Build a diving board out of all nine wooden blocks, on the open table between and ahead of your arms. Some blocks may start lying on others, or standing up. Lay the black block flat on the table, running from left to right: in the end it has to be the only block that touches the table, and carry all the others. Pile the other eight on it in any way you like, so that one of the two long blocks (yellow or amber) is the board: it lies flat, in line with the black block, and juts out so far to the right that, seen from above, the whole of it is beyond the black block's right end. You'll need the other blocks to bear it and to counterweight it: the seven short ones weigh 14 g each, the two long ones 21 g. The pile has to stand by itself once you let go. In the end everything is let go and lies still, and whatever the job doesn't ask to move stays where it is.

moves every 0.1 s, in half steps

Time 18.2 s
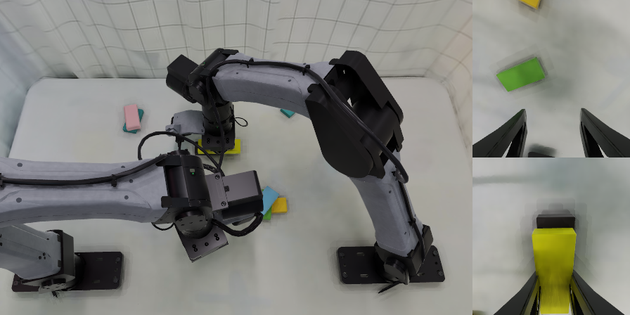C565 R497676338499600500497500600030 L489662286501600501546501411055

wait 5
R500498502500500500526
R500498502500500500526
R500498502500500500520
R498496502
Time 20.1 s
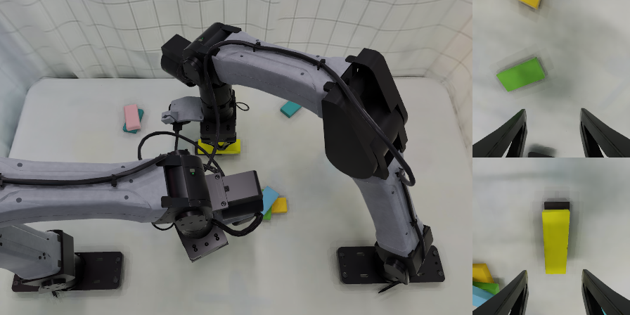C565 R498661337502600498497502600055 L489662286501600501546501411055

R520372521511498515500 L526478524501492496500
R532378523512498513500 L537478528501488496500
R544384526510498512500 L540480533501484496500
R550390525510498512500 L536486530500484498500
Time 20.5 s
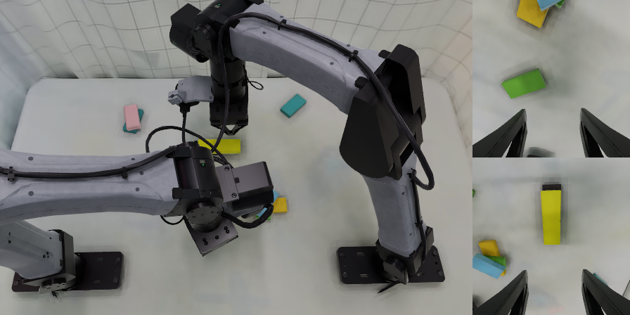C565 R504648339501600498498502600055 L493660288503600502549500413055

R562408524508496510500 L538486533500482498500
R573422520508496510500 L541484535500480498500
R584432518507494508500 L547484539500478498500
R572448507503494503500 L536488532500480498500
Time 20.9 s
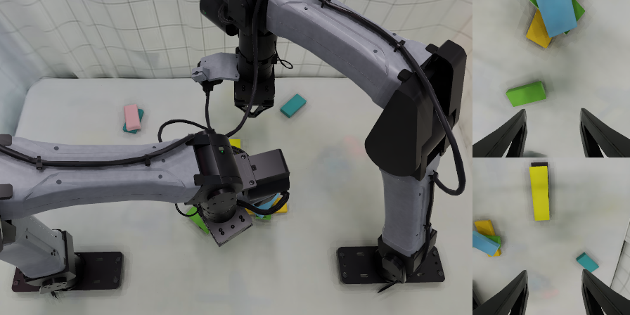C565 R515639343498600501499499600055 L499659292503600502556500417055

R573466512503494503500 L540488533500478498500
R578478517505494503500 L543486538500476498500
R584478520507494506500 L548486541501476496500
R585474524509494506500 L548486543500474498500
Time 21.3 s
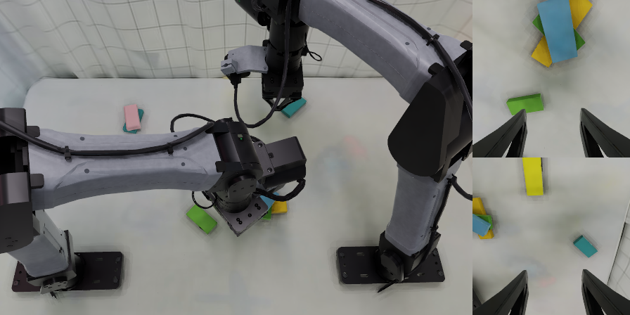C565 R527638346499600500500500600055 L505658296503600502564500423055

R586476520507492506500 L548488541500474498500
R586482516505492503500 L550490543500474498500
R588486517505492503500 L548492543500474498500
R588486517505492503500 L546494543498474498500
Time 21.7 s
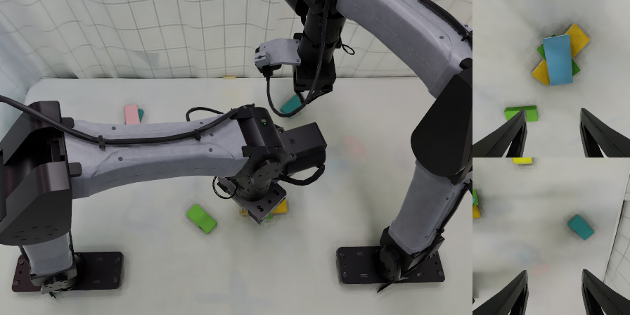C565 R540638351499600500500500600055 L512658301502600502572500430055

R586484516507492504500 L544498542498474498500
R581484513507490504500 L541504537501478496500
R572484509506490501500 L538508533501482496500
R560484507506490501500 L531508529501484496500
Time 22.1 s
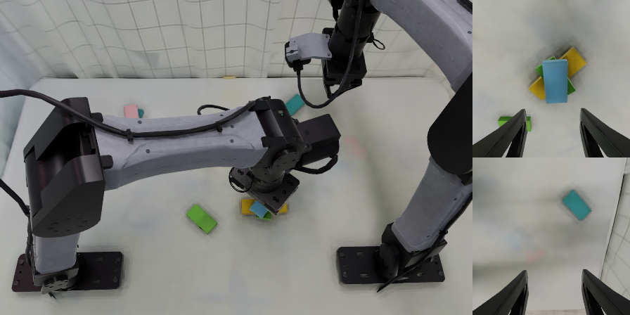C565 R553639354499600501500499600055 L518659304502600503577500437055

R550484505506492501500 L529506529501486496500
R536484502505492503500 L523502525501490496500
R527488500505494503500 L517506518501492496500
R519490498503496503500 L510510510500496498500
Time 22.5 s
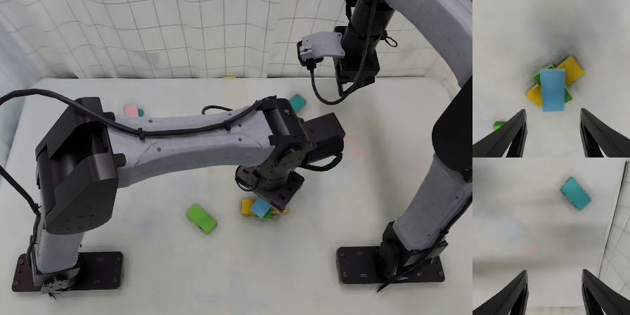C565 R558639356499600500498500600055 L520660306503600503579499439055

R515492497 L503516507
R515494497 L498520502497498503500
R515498497502498502500 L492524498497498505500
R517500497 L492526498496498507500
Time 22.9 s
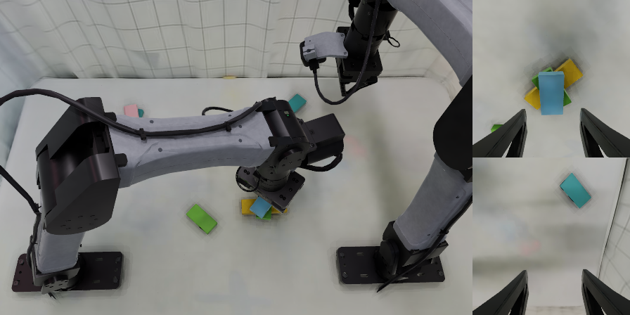C565 R559640356499600500498500600055 L520661306504600503580499440055

R515500497500498502500 L490528498496498507500
R513500497 L492524498497498505500
R509500496 L494518501
R507500495 L498514502
